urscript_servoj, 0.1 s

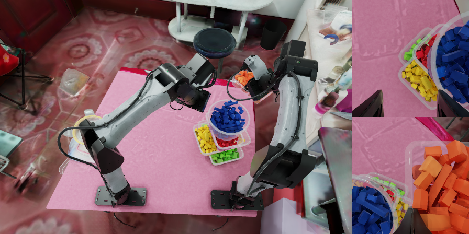R joints -16 87 100 -79 -27 -50, 332 -241 294, 48 34 -81, 63 -77 5, 0. L joints -49 98 110 -73 -5 -21, 277 -63 279, 39 -31 -87, -47 -88 10, 51. Camera -153 -13 860, 53 4 -85, 4 -100 -2
servoj([-0.2739, 1.5139, 1.7488, -1.3725, -0.4788, -0.8665]) # right
rq_move(255) # right
servoj([-0.8547, 1.7073, 1.9223, -1.2671, -0.0873, -0.3629]) # left
rq_move(122) # left

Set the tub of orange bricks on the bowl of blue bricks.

servoj([-0.2114, 1.3717, 1.7311, -1.3957, -0.4243, -0.7309]) # right
servoj([-0.8220, 1.6670, 1.8773, -1.2574, -0.1046, -0.3575]) # left
rq_move(119) # left
